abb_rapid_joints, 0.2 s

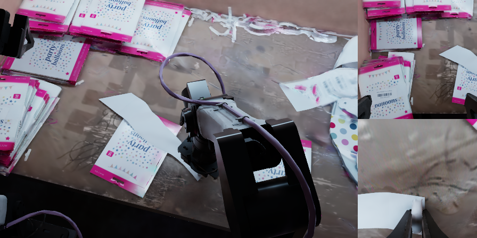R joints 28 101 52 -43 -1 53, 238 -102 16, -3 -1 -100, -43 -90 2, 8. L joints 13 74 91 -79 6 11, 274 277 312, 48 1 -88, 1 -100 0, 90. Camera -78 -127 833, 46 12 -88, 25 -97 0
T_ROB_R: MoveAbsJ [27.9,100.7,52.4,-43.2,-0.5,53.3], vmax, fine, tool0;
T_ROB_R: g_MoveTo 8.3;
T_ROB_L: MoveAbsJ [13.3,73.7,90.9,-79.0,6.0,11.0], vmax, fine, tool0;
T_ROB_L: g_MoveTo 89.6;

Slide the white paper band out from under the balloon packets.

T_ROB_R: MoveAbsJ [25.6,98.2,51.4,-43.6,-0.4,64.4], vmax, fine, tool0;
T_ROB_R: g_MoveTo 0.0;
